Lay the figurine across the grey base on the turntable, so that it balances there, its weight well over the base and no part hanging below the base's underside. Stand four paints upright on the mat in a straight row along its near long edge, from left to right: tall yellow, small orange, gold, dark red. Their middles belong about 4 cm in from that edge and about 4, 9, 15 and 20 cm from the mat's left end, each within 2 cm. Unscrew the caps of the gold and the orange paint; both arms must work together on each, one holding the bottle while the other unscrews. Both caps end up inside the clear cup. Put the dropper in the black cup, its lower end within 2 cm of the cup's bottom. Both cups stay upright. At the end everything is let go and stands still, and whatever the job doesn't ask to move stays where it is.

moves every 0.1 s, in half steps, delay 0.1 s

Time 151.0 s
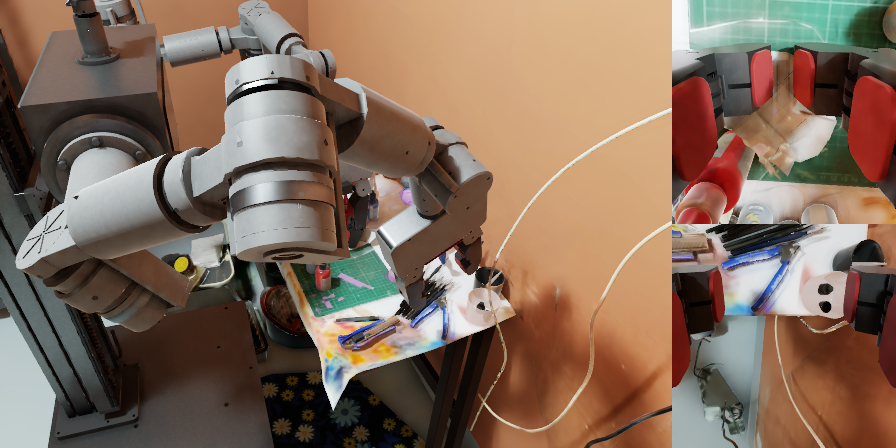C538 R547682435525590537583461539106e482549347 L501718505508598484407502463024e448600575

L498504501
L500506500
L500506500
L500504500500500500509
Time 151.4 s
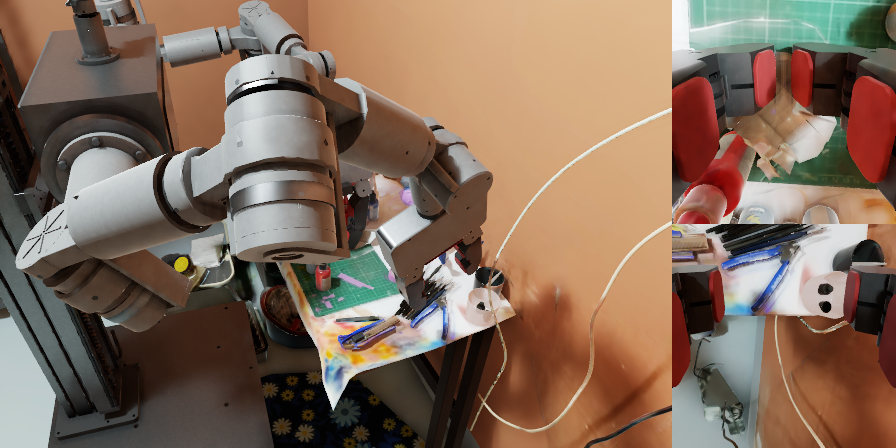C538 R547682435525590537583461539106e482549347 L501718505509598484407502463019e448601575

L500504500
L498506501
L499508503
L500500500
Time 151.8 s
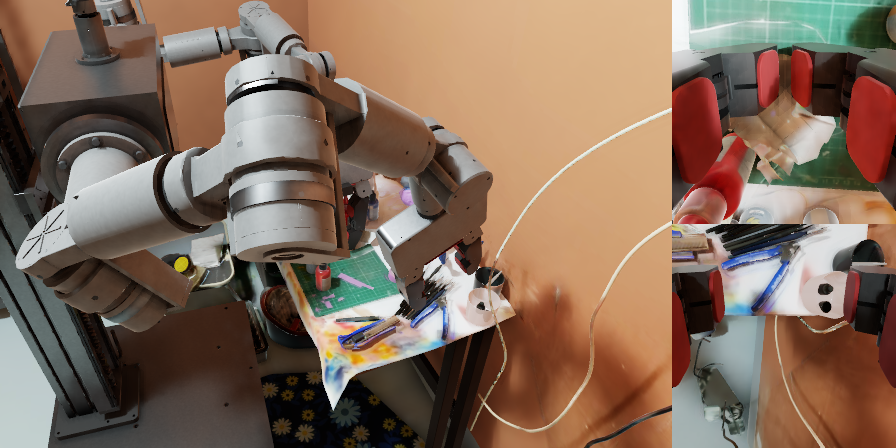C538 R547682435525590537583461539106e482549347 L501719505509598483407502463019e448601576

hold
hold
L499500503
L499498503
L498498501
L498496501
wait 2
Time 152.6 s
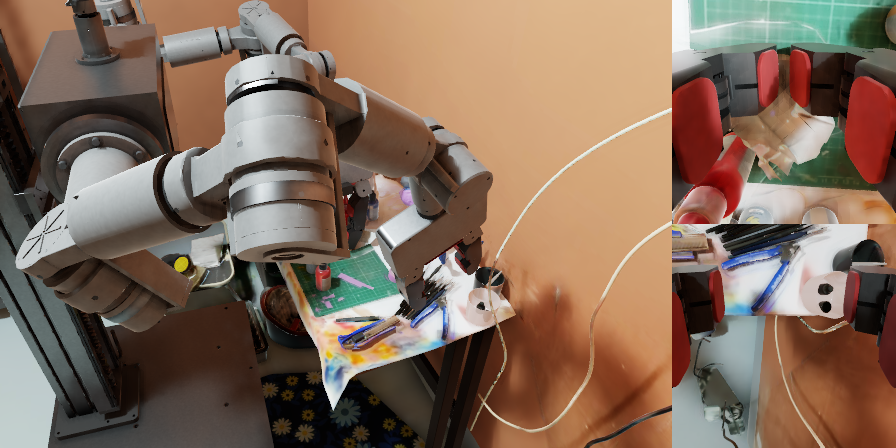C538 R547682435525590537583461539106e482549347 L501718505509598483407502463020e448600575

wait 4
L499502498
L501504496503500501500
L505502490
L505502482
L506502479
L506500477
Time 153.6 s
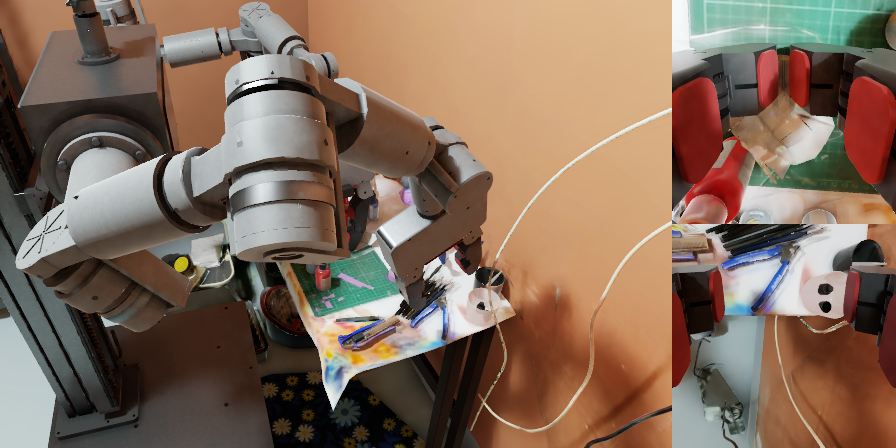C538 R547682435525590537583461539106e482549347 L502719503508599485407502463020e449600572

L504500480
L503502482
L501494489
L501486496
